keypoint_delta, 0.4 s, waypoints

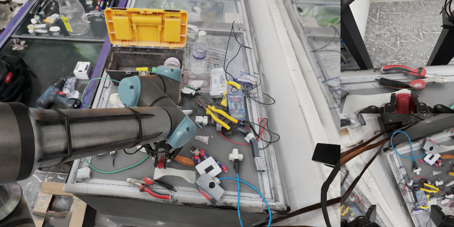R 292 341 126, 18 88 44, -92 -1 39, 88. L -29 706 272, -9 81 -58, -99 0 16, 27. Camera 768, 0 83 56, 100 0 0

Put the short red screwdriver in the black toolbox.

R500500500 L499422491526500496474500505
